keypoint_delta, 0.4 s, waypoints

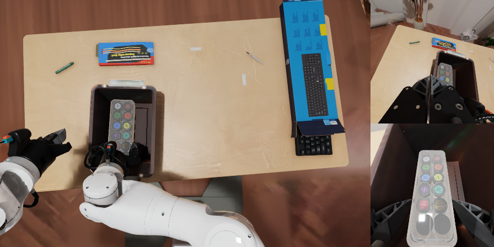R -210 803 -7, -6 86 51, 100 8 -1, 81. L -325 639 31, 8 82 57, 97 -21 16, 0. Camera 875, 1 100 9, 100 -1 0

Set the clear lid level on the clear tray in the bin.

R500503501539503500459496500 L500500500500500500500500500
